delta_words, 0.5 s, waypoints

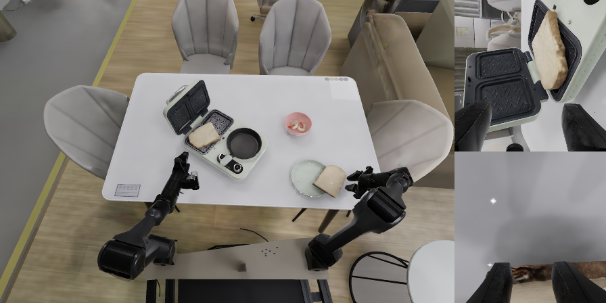R 505 982 365, -37 90 23, -55 -1 -84, 31. L -183 867 423, 23 31 92, -6 95 -30, 54. Camera 1035, -2 88 47, 100 2 0

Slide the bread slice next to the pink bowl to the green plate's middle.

R left 3 down 9 near 4 tipnear 2 tipleft 3 close 1 L down 16 away 2 tipnear 2 tipleft 1 open 1
